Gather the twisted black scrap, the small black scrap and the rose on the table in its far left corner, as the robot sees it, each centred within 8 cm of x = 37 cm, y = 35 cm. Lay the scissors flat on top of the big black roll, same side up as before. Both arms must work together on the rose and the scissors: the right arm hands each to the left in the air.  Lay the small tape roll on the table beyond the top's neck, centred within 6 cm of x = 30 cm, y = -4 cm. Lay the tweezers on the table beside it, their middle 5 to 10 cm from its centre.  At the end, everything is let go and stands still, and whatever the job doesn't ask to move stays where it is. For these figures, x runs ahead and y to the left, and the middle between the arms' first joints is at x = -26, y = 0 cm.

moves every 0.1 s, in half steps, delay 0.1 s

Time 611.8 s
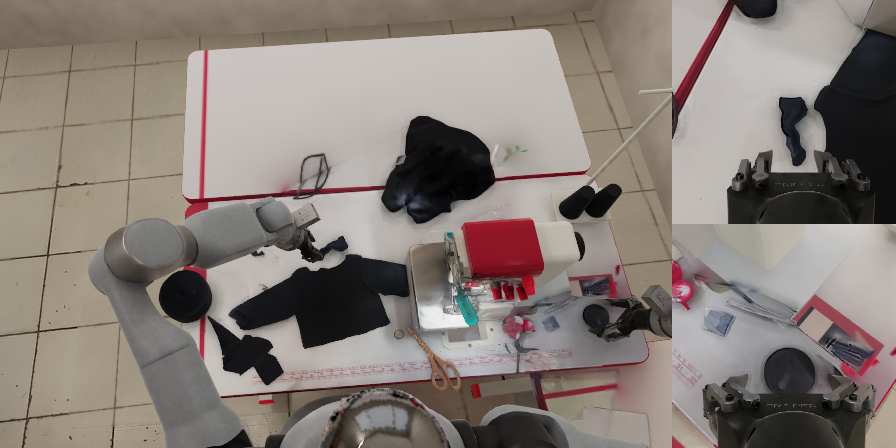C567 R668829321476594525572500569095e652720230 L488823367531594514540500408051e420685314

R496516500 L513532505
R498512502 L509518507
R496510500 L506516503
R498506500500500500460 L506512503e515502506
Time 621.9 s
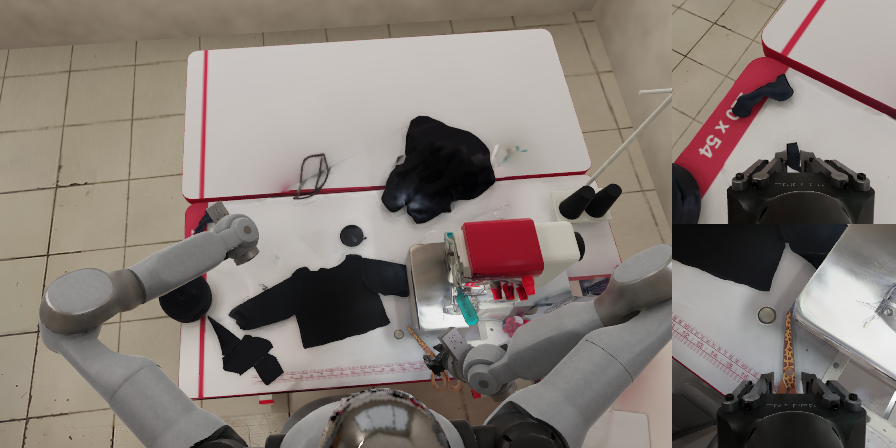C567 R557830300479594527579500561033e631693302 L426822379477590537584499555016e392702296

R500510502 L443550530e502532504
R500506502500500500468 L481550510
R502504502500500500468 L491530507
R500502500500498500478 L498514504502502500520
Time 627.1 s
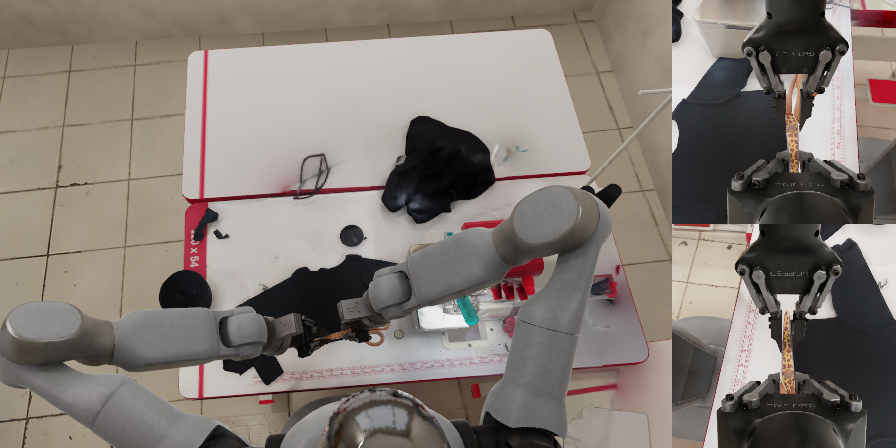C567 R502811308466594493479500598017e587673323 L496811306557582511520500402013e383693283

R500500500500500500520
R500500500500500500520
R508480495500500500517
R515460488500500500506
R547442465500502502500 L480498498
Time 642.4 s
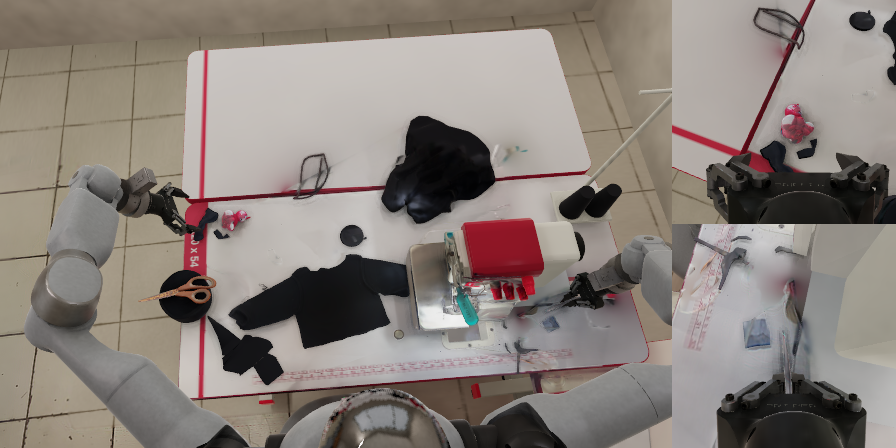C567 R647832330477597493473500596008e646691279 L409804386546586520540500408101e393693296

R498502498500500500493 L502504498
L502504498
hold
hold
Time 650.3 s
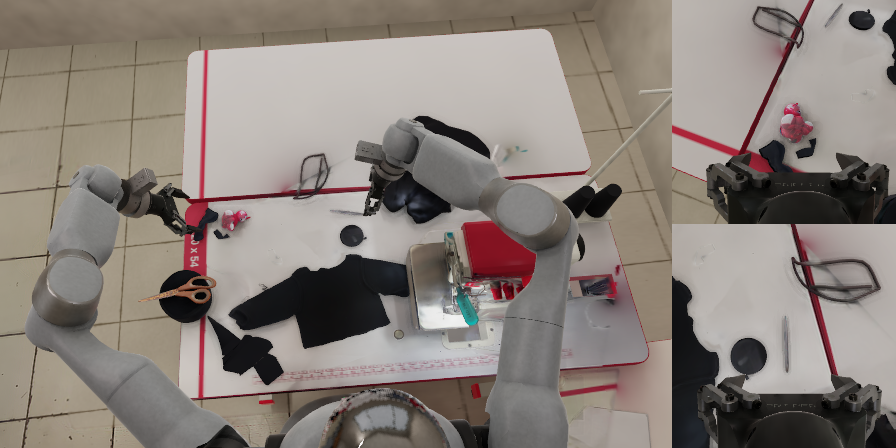C567 R519806396477597504518500598101e585693329 L409805386546587520540500408101e393693296

done
